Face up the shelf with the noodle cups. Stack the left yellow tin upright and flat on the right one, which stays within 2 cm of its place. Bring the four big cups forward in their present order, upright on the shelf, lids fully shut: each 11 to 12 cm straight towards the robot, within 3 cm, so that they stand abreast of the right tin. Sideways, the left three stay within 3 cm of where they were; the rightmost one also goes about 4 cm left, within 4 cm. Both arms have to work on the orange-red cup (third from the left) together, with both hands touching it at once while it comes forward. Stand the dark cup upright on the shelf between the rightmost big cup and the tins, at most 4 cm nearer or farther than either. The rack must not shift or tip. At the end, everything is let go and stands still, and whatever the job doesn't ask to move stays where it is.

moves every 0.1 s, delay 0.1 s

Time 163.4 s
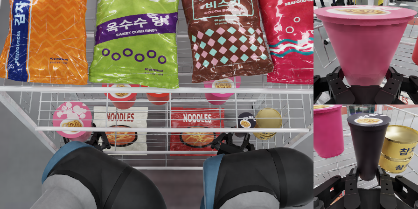C571 R562819335536547580592499460033 L440821338463537585592500540073

L500501498
hold
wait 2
R500499501501500500514 L500500499500500500514
R500499500501500500513 L500500500500500500512
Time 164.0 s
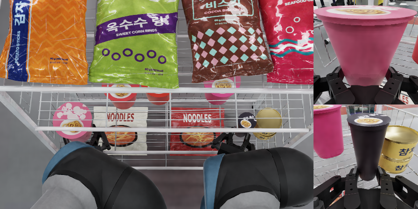C571 R562819335536547581591499460033 L440821338463538585592500540073

R500499500500500500513 L500500500500500500512
hold
R496496491500498500500 L504496490500502500500
R491491483500496500500 L508491480500504500500
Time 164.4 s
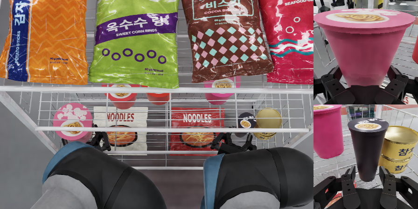C571 R562819334536547581592500460046 L440821337463538585592500540085

R482486475500490500500 L516485470500508499500
R476484475500486500500 L520481468501510498500
R469486483501479500510 L525481472502517496485
R466489492502475500510 L526483479503523494485
